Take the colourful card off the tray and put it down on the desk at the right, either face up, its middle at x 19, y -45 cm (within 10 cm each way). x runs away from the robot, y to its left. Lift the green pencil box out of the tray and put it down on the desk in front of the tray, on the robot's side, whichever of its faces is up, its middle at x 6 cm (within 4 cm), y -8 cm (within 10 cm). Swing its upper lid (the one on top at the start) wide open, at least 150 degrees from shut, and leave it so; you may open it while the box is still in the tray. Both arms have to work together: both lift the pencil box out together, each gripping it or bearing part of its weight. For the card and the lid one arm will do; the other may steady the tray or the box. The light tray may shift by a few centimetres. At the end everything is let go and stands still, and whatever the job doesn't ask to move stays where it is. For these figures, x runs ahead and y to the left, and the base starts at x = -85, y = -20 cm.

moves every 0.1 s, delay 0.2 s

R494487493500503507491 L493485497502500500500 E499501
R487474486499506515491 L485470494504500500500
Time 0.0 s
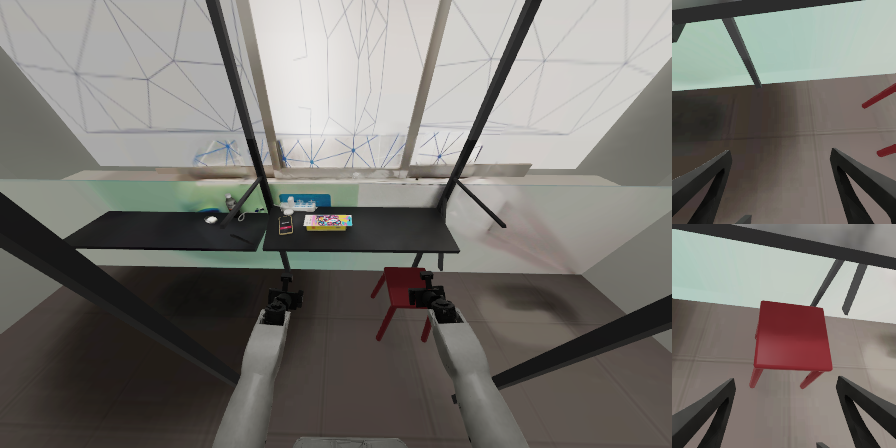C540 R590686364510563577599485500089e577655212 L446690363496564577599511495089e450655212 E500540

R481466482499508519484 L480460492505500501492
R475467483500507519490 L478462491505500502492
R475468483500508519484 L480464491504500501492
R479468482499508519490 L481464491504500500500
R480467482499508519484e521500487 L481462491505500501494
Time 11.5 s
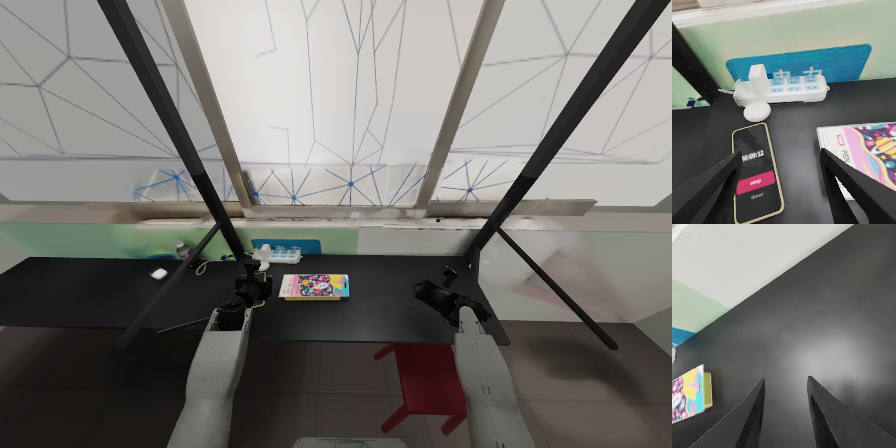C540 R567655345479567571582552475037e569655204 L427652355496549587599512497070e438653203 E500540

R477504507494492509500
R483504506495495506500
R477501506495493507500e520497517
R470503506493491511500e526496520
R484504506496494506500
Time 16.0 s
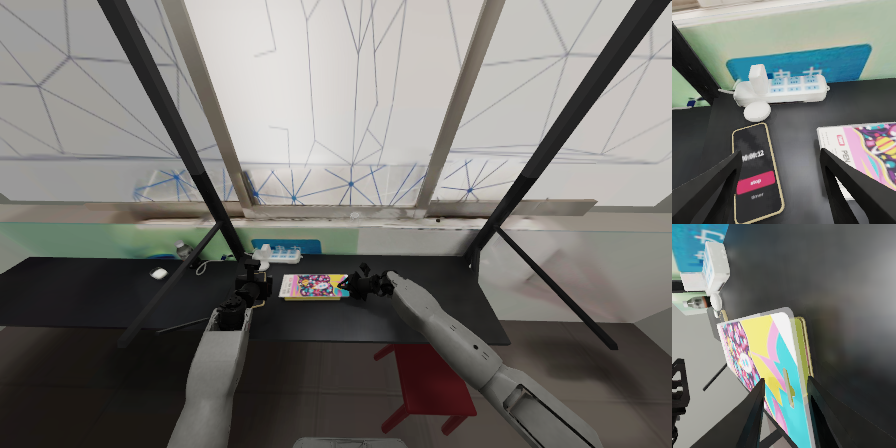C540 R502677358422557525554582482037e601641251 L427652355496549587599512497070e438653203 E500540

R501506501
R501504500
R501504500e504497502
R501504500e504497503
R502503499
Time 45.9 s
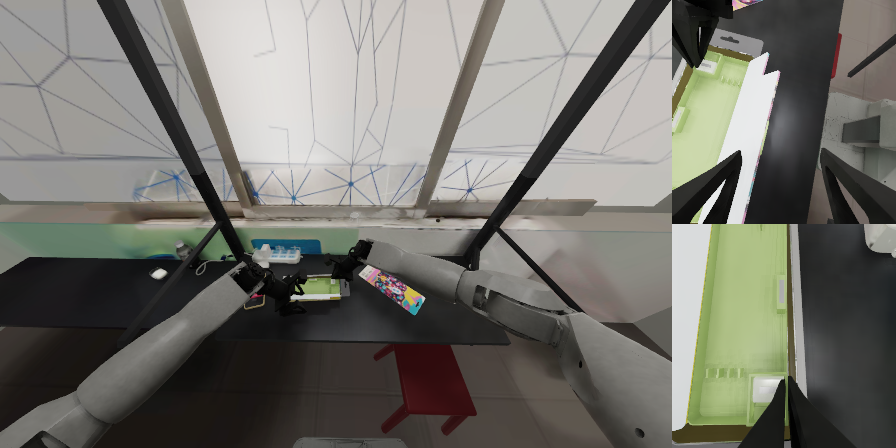C540 R494678369442581498498501600003e598604296 L469659333563578504522487403061e381617239 E500540

L499498529502503500487
L498510529503507501486
L497515530503506501492
L497510532504506501486
L497510532504507501486
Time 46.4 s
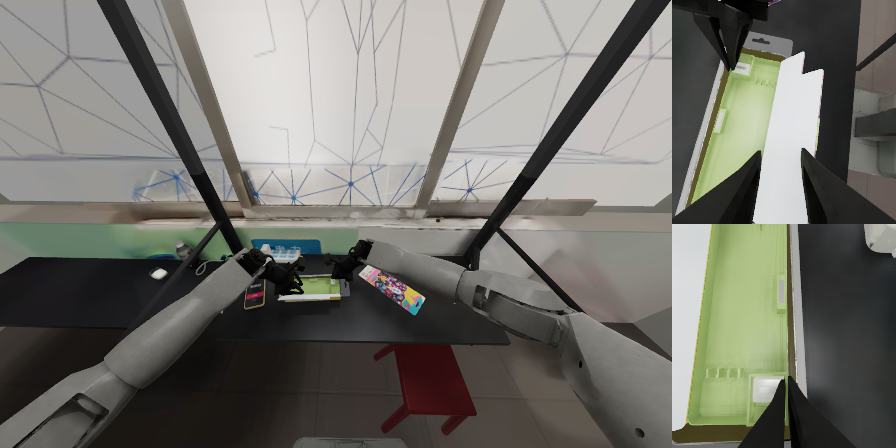C540 R494678369442581498498501600003e598604296 L466661349561579504516492402035e385617249 E500540

L497511531504506501492
L501506519502504500500
L502508513501503500500
L501511510501503500500
L501513510501503501500
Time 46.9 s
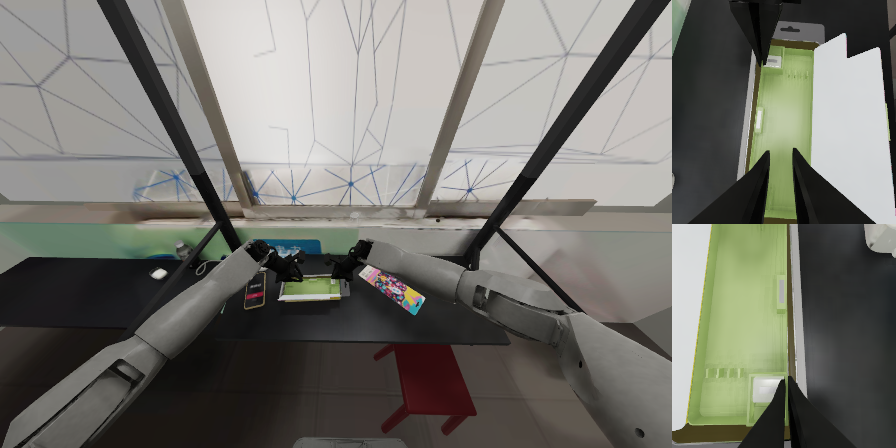C540 R494678369442581498498501600003e598604296 L464664361560580503507498400020e391617258 E500540

L502511507
L502507507501502500500
L502506505
L501507504501502500500
L502507504
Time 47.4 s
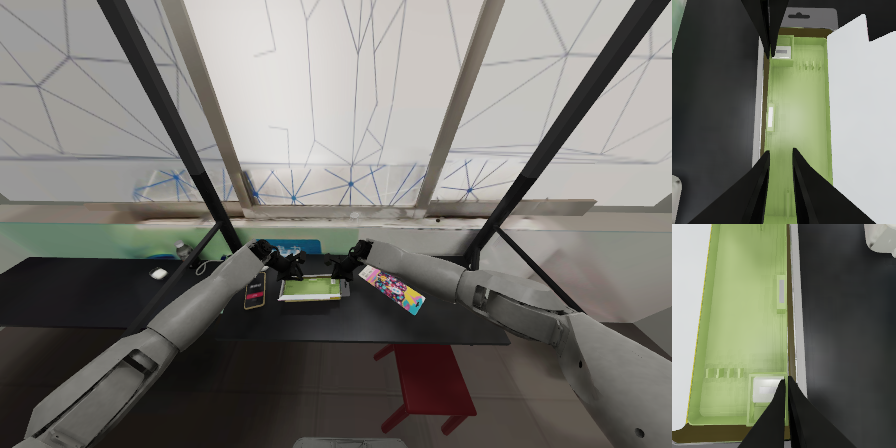C540 R494678369442581498498501600003e598604296 L463669365559580503504500400020e394618261 E500540

L503506504500502500500
L503505503
L503503501
L503501500
L503501499
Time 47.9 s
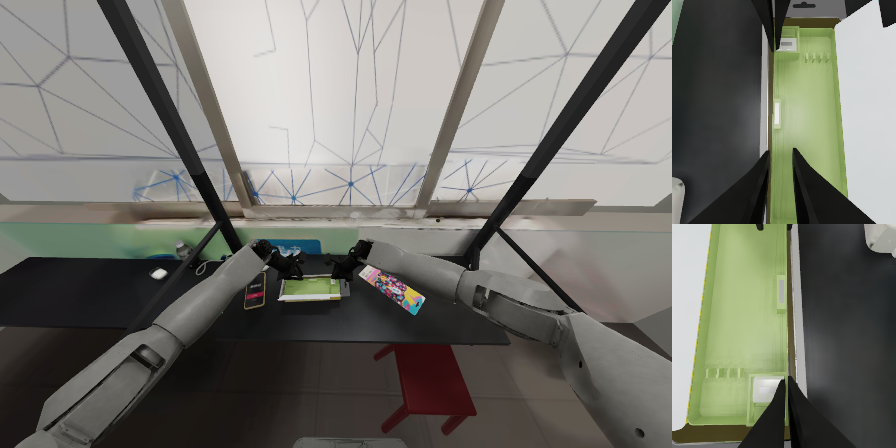C540 R494678369442581498498501600003e598604296 L462671367559581502502501400020e395618263 E500540

L503501499
L503501499
L503502498
L503501499
L502501499
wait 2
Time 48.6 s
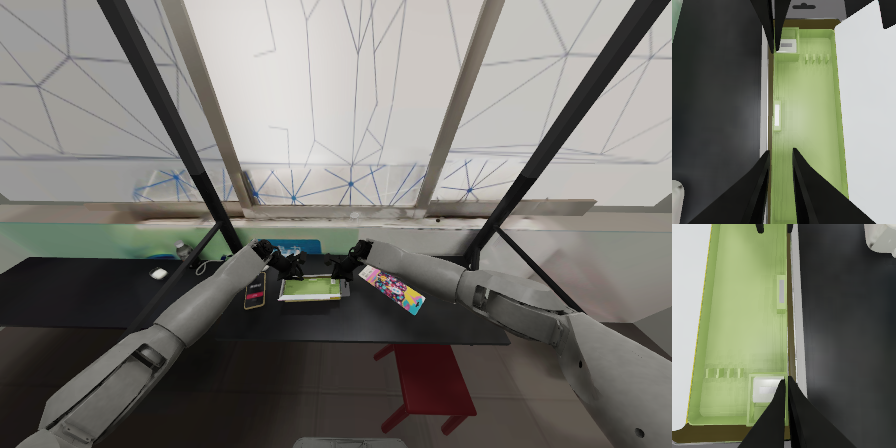C540 R494678369442581498498501600003e598604296 L463671366559580502502501400020e396619263 E500540

L500502499
L500504498
L500506498
L500509498
L500510498
L501507499
L501504500
L500502500
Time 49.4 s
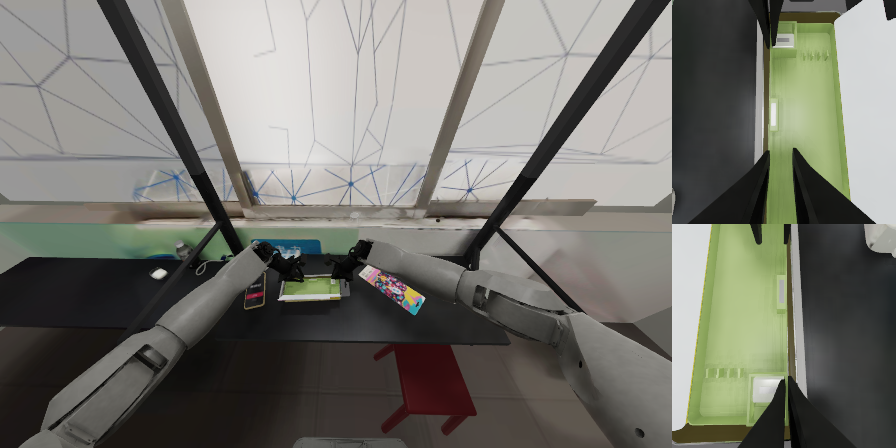C540 R494678369442581498498501600003e598604296 L463674366559581501501500400020e396619263 E500540

R500500499 L499502501
R500500498500499500498 L499501503
R500500498 L499501504
R499499497 L500500504
R499500497 L501499504
R500500498 L500499503
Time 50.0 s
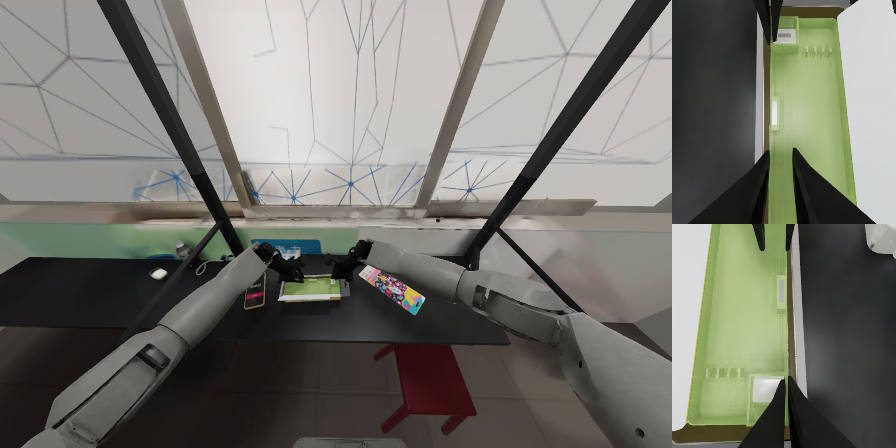C540 R493678369442581497497501600003e598604296 L463675366559581500501500400020e397619263 E500540

L500499502
L500499502
L500499502
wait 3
L500502500
L500505498
L500505497
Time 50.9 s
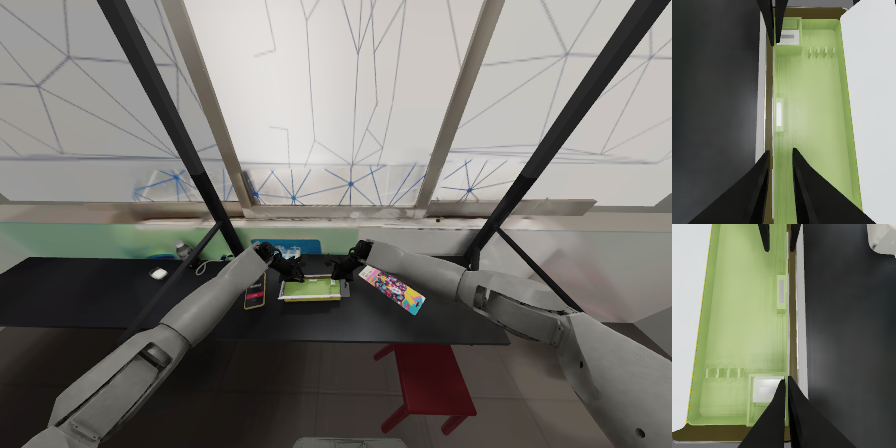C540 R493678369442581497497501600003e599604296 L463675367559581500501500400020e397619264 E500540

L500507498
L500510497
L499510497
L499510497
L499509497
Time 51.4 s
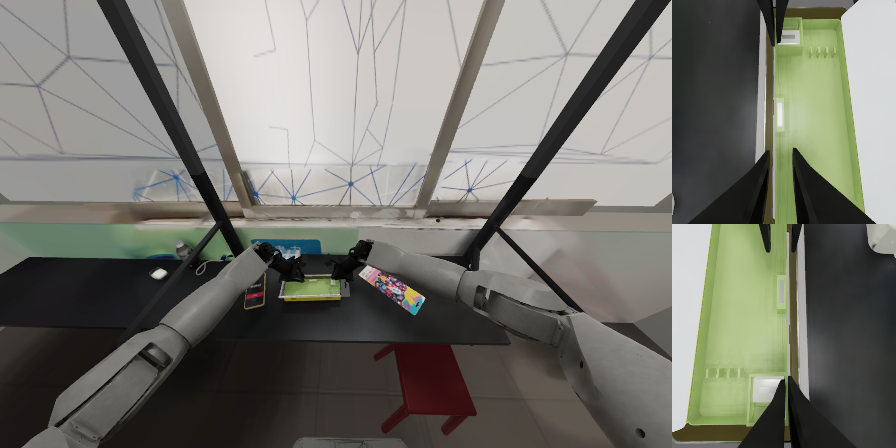C540 R494678369442581497497501600003e599604296 L463676367560580501500501400020e398620264 E500540

L499509497
L499509497
L499509496
L499509496
L499508497
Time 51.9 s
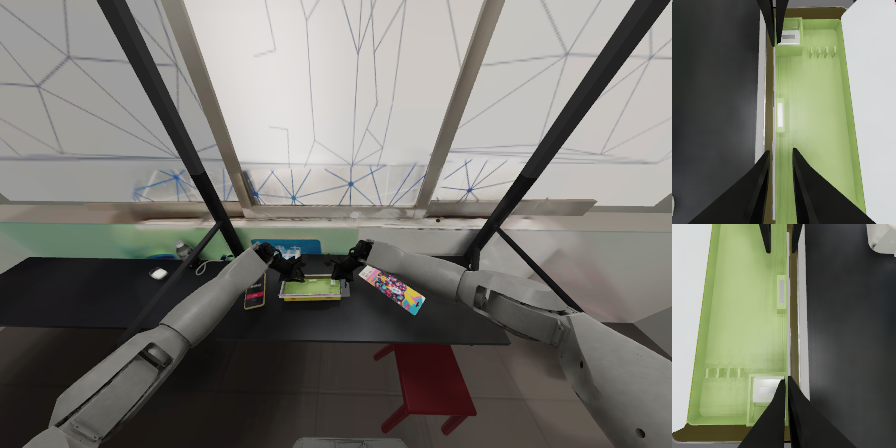C540 R494678369442581497497501600003e599604296 L463676367560580501501501400020e398620264 E500540

L499508497
L499508499499499501489
L499508500499500501489
L499508501499500501485
L500504501499500500492
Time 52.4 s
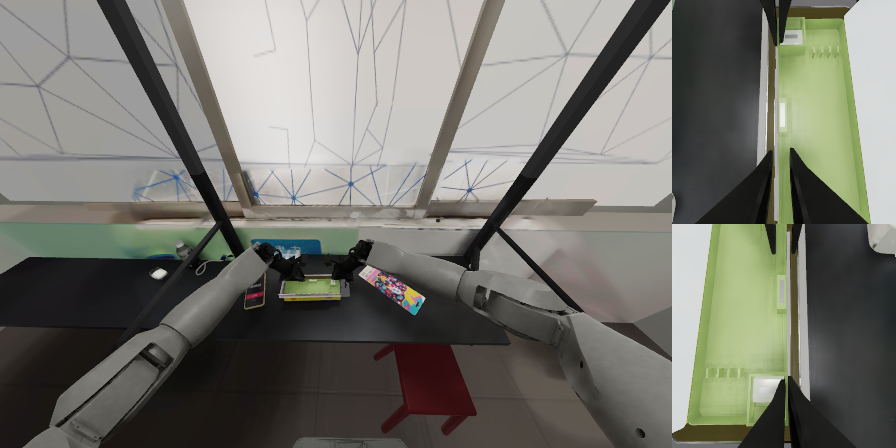C540 R494678368442581497497501600003e599604296 L463677368560580502502501400008e398620264 E500540

L500502501
hold
hold
hold
hold
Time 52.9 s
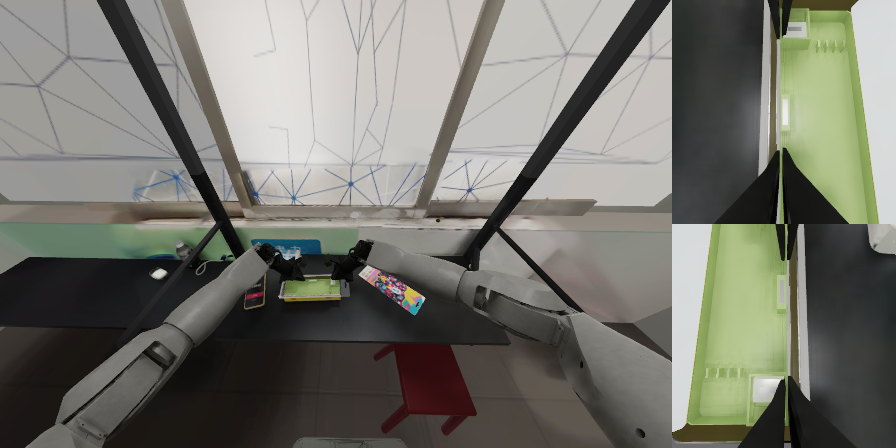C540 R494678368442581497497501600003e599604296 L463678368560580501502500400002e399620264 E500540

R500494500 L500496499
R500489500 L500490500
R499476500 L500477499
R498464500 L499465500
R498455502 L497455502
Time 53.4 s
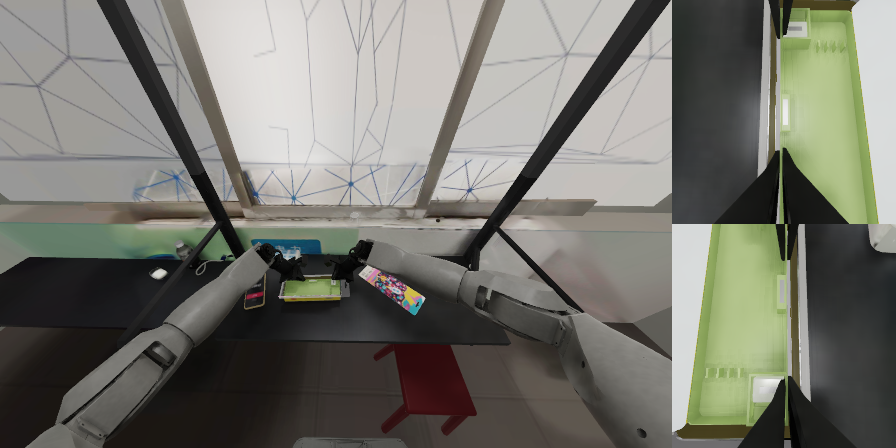C540 R494677367443582497497502600003e600603296 L464677367559581500502499400002e398619265 E500540

R498452504 L496451504
R498453503 L497453502
R498454501 L498454501
R499456500 L499456500
R499456499e507489502 L499456499
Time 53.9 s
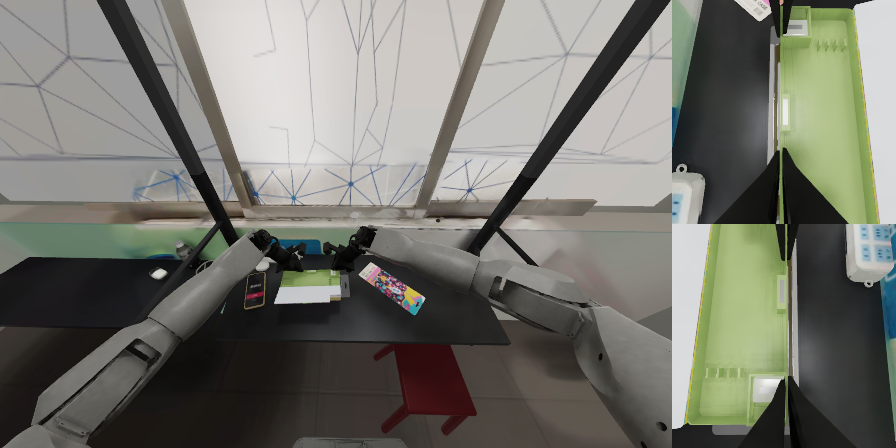C540 R494657368443582497497502600003e605596298 L463657367559581500502499400002e394615265 E500540

R499471499e504495501 L498471499
R498488500 L497487500
R498498499 L498497499
L499500497
L499500498
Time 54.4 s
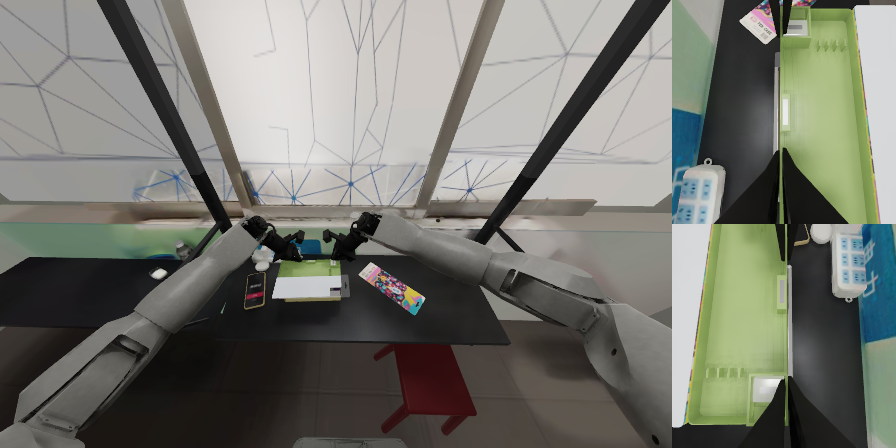C540 R494646368442582498497501600003e607593299 L463646368559581502502501400002e391611267 E500540

R499498500 L499499498
R499498500 L499499498
R499498500
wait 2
R501501485 L501500485
R503502470 L503502471
R503503475 L503503475
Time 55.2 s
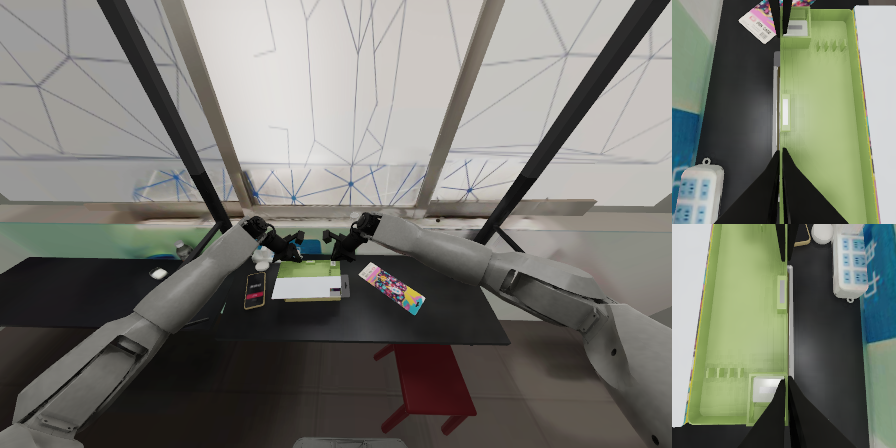C540 R494645367442581498497500600003e608593298 L463645366559581502502501400002e390611265 E500540

R504516484 L503517483
R503527489 L503527489
R503532490 L503533489
R503536489 L503535489
R502527484 L503526484
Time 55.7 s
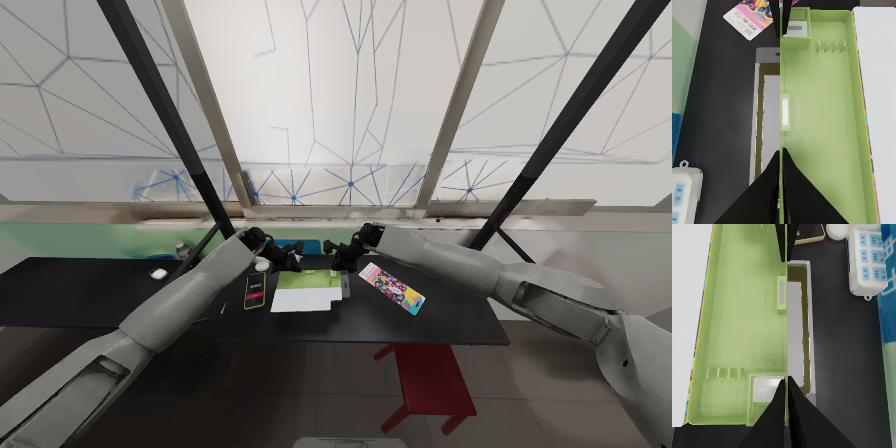C540 R494653358441581498497501600003e613597294 L464653357560580501502501400002e386613258 E500540

R503518480 L502518478
R502514475 L502513474
R502515474 L502516474
R502520478 L501521476
R502523481 L501524480
